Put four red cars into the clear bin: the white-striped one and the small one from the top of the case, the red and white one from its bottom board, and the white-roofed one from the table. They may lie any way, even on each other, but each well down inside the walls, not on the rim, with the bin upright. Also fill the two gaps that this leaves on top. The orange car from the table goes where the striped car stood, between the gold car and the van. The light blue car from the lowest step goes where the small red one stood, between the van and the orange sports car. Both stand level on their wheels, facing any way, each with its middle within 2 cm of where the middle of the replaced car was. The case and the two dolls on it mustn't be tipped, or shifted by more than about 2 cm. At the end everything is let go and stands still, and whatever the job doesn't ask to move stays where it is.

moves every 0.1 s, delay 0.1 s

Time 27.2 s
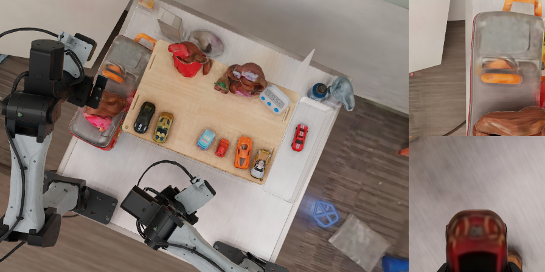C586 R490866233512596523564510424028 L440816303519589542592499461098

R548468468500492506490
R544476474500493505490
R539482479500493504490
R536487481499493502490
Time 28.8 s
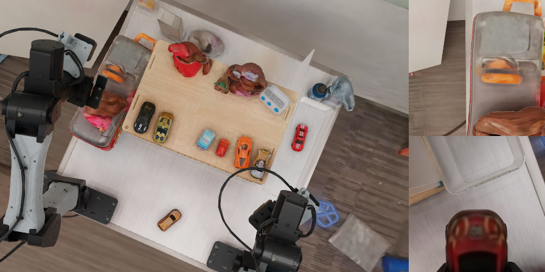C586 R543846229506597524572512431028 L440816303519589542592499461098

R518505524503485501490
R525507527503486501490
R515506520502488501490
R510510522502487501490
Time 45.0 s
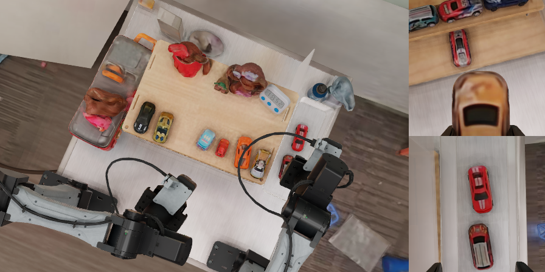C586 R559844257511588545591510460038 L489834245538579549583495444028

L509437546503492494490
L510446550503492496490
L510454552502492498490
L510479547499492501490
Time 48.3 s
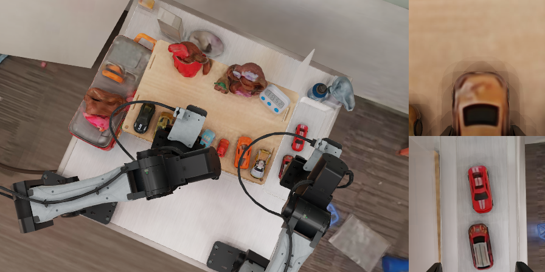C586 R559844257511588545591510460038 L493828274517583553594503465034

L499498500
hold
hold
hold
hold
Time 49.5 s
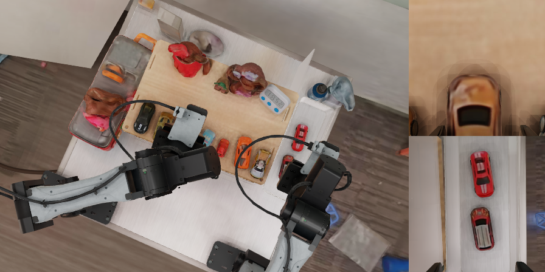C586 R555837253509590542592509461038 L494824274521582552594498465039

R474444498505503498500 L470460518499505496500
R473458501504504499500 L466477519498506500500
R471469501502504501500 L465491518497506504500
R468477503501504502492 L465496516497507505500
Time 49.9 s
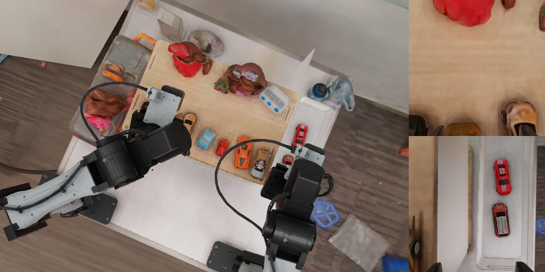C586 R545820252510588546593507465038 L484812282527582552594491466039

R465485506500503503492 L465497515497507504500
R463492507498503503500 L465497514498507504500
R476495506499505503500 L477499506498507503500
R476496506499506502500 L477502505498507504540
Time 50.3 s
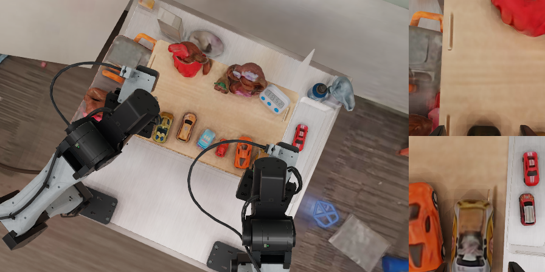C586 R532815252506589545595509469030 L472812290524584549594493466039

R470496505499505502500 L473504508498506504540
R461496506499503503500 L464504513498504504538
R475497506500505502500 L476505506498505504520
R474498505500505502500 L477508504497506504510
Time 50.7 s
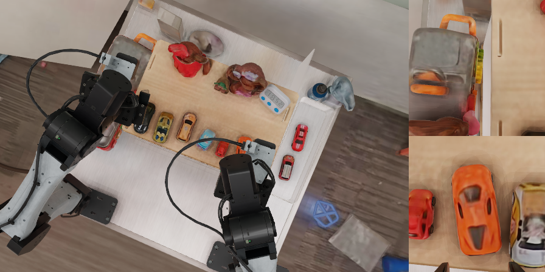C586 R521815253504590543595510471030 L462811295522585548594495466092

R469498504500504502500 L473510506496506504500
R463499504499503502500 L467511509496505505500
R473499504499504502500 L477509504497506504500
R487498505500506501500 L483510502497507503500
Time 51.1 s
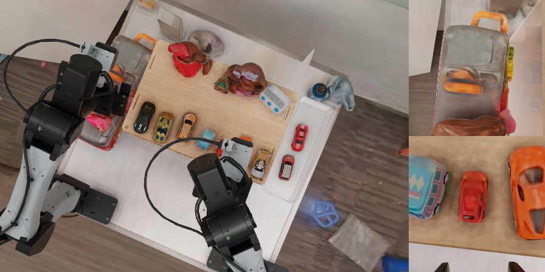C586 R510815253501591542596511473030 L451812300520586547594497466097

R496497504501506501500 L485511502496506502500
R499497503501504500500 L485511502496504502500
R499498503 L488510502496504502500
R499498503 L491511501496504502500
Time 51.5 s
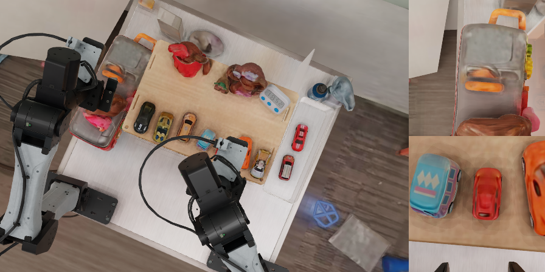C586 R508815254502591542595512470030 L445812302520587546593498464097

R499498503 L493511501496503502500
R499499502 L494511501496503501500
L494511501495502501500
L494512501495502501500
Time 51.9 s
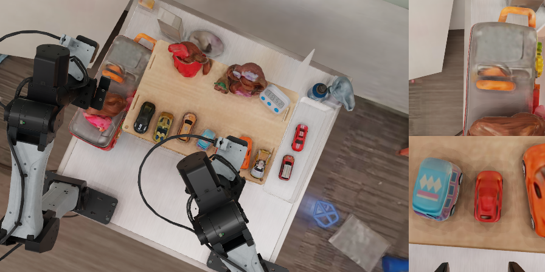C586 R508814254502591542594512469030 L441813303519587546593499462097

L495511501495502501500
L497510500496502501500
L500509499496502501500
L501508498496502500500
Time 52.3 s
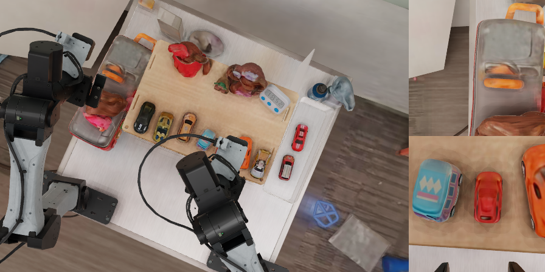C586 R508814254503591542594512468030 L439814304519587545592500462097

L501508498496501500500
L502508498496501500500
L502508498497501500500
L502507498
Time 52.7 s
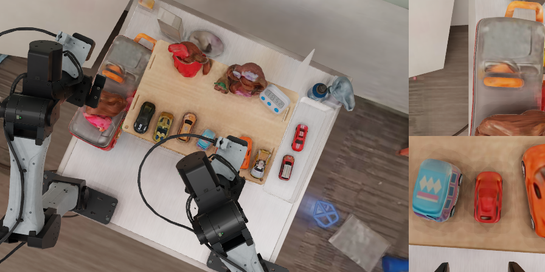C586 R508814254503591542594512468030 L439814304519588544592500461097

L501505498
L501502499
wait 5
R503504508504503498500
R507508516507505495500
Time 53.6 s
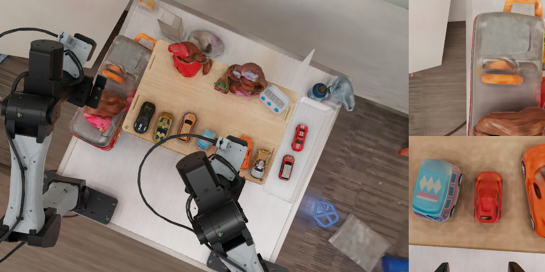C586 R508814255503591542594512468030 L440816303519589542592499461097

R512513521509508493500
R516516519508509491500
R514511512506507493500
R512512504502505494500
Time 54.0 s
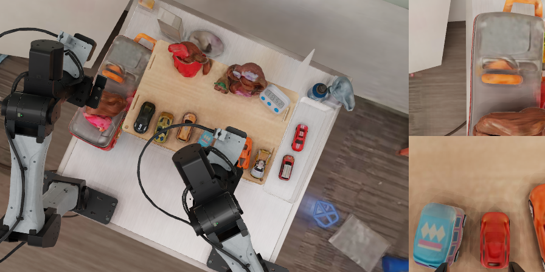C586 R509818262510586549593509465030 L440816303519589542592499461097

R509514500499504495500
R507517498497503496500
R505516499497502497500
R503513499497502498500
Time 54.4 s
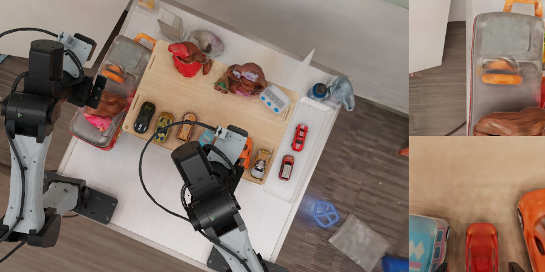C586 R511821262516586548593504462030 L440816303519589542592499461097

R502513500497502498500
R502515500497502498500
R502517500496501498500
R502516500496501498500
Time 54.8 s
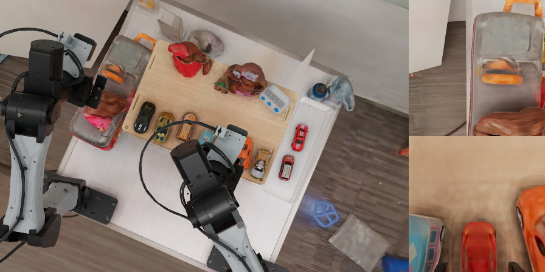C586 R511823262517587546592502462030 L440816303519589542592499461097

R501514501496501498500
R501514501497501498500
R501512500497501498500
R502510499
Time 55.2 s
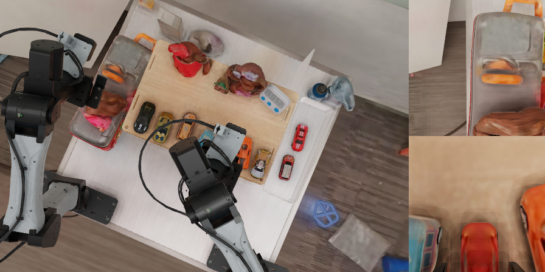C586 R511825262518588544592500462030 L440816303519589542592499461097

R502509500
R502508499
R502508499
R502508499
R501506500
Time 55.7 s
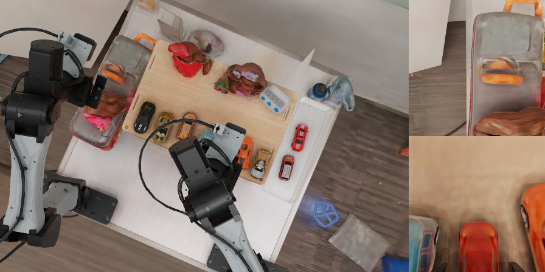C586 R511826262519588543592499462030 L440816303519589542592499461097

R501503501
R501502501
hold
hold
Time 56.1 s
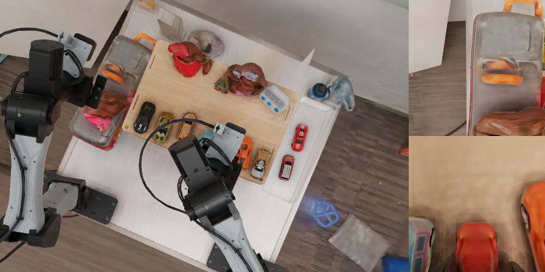C586 R511827262519589542592498461030 L440816303519589542592499461097

hold
hold
R500500500500500500470
R500500500500500500470
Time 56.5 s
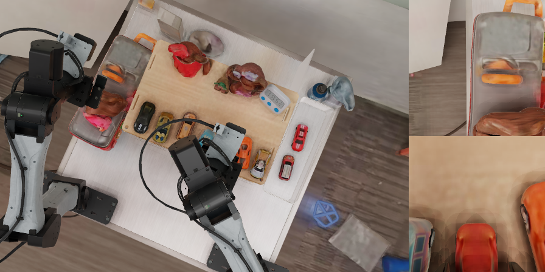C586 R512827262519589542592498461025 L440816303519589542592499461097

R500500500500500500481
R500500500500500500481
R500500500500500500481
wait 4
R500485500505500503490
R500470501510500505490
R509453499512499508490
R519436496513499510490
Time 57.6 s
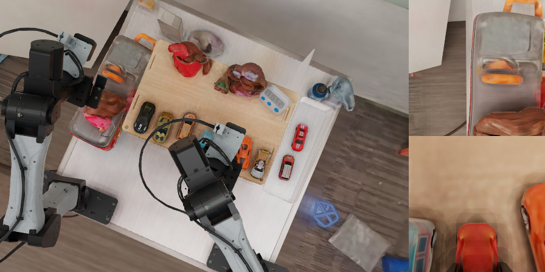C586 R511825263518588544592500461019 L440816303519589542592499461097

R532447490508498509490
R536465487504497507490
R536481485500495505490
R520487488500493504490
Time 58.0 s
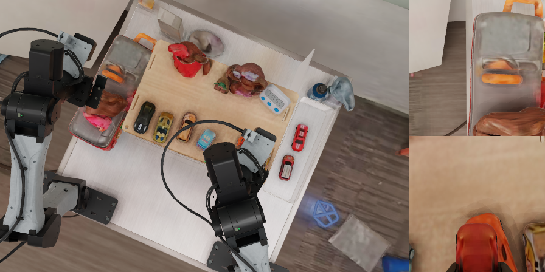C586 R524812261515585550589510456019 L440816303519589542592499461097

R519491487500492504490
R524494485500494504490
R532498483499495503490
R519500485499493502490
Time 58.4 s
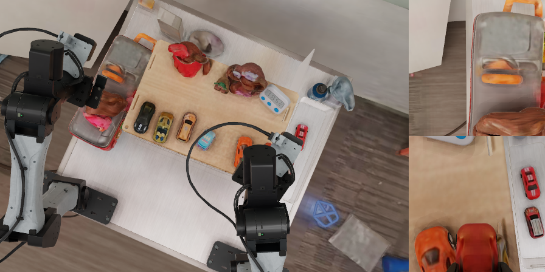C586 R535811259514586548588511453019 L440816303519589542592499461097

R515510488497492503490
R517518488497493504490
R523522489497495504490
R513513492499493503490
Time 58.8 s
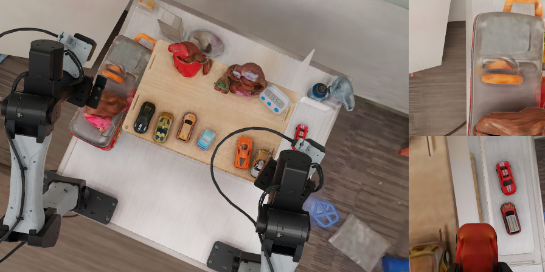C586 R545817255514589543586510451020 L440816303519589542592499461097

R508516495500492504490
R507522496500492505490
R510531495498494505490
R505521497500494504490
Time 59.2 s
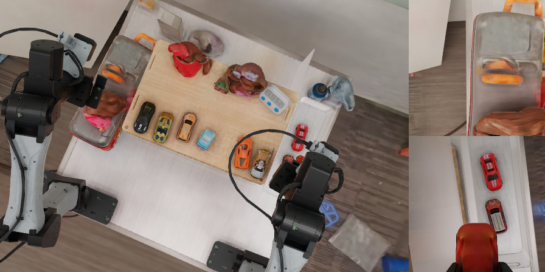C586 R552825253511591539586511451020 L440816303519589542592499461097

R503522498500493504490
R503526499501494505490
R505534497499494506490
R501523498500494505490
